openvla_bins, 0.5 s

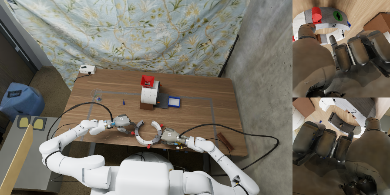R 100 303 1282, -35 28 90, 75 65 9, 40, tips -39 -148 235, -35 -198 235, -9 -152 134, 12 -153 130, 32 -157 124. L -107 241 1326, 38 51 77, 68 -72 13, 39, tips -57 144 228, -55 194 229, -23 155 127, -2 156 126, 18 164 119. Camera 1329, 1 -54 -84

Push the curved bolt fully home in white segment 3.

102 127 129 160 114 64 114 128 128 128 128 128 128 128 128 128 128 128 128 128 128 128 122 129 129 78 134 78 101 128 128 128 128 128 128 128 128 128 128 128 128 128 128 128
